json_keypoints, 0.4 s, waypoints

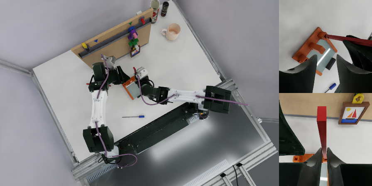R 364 -35 127, 96 9 -27, 9 -100 0, 8. L 378 27 110, 13 -77 -62, -44 -61 66, 39. Camera 166 55 958, 10 -6 -99, -49 -87 1
{"right": {"points": [248.5, -45.4, 158.8, 362.3, -21.1, 126.5, 364.9, -48.7, 126.5]}, "left": {"points": [362.8, 119.3, 184.4, 365.2, 8.9, 129.0, 391.1, 44.7, 90.0]}}

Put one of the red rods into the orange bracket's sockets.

{"right": {"points": [246.5, -47.5, 155.0, 360.8, -27.1, 123.0, 362.6, -47.0, 123.1]}, "left": {"points": [362.6, 119.3, 184.4, 365.0, 9.2, 128.6, 390.5, 44.7, 90.1]}}
